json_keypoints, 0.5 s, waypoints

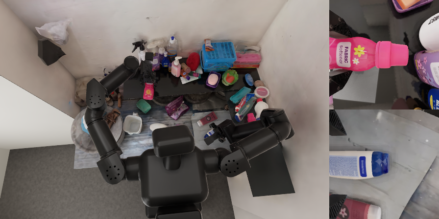R 223 -357 67, 18 -5 -98, 88 46 14, 99. L 522 91 333, 11 5 -99, -12 -99 -6, 57. Camera -34 20 1391, 34 -1 -94, -8 -100 -2
{"right": {"points": [201.3, -350.2, 184.8, 170.9, -384.0, 58.9, 274.9, -329.4, 75.0]}, "left": {"points": [508.6, 85.0, 452.0, 517.2, 52.3, 330.5, 526.8, 129.0, 335.3]}}

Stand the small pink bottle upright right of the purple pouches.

{"right": {"points": [201.4, -350.0, 184.9, 171.2, -383.7, 59.0, 274.8, -329.5, 75.0]}, "left": {"points": [389.9, -34.3, 423.1, 432.5, -56.6, 311.7, 449.6, -24.7, 317.9]}}
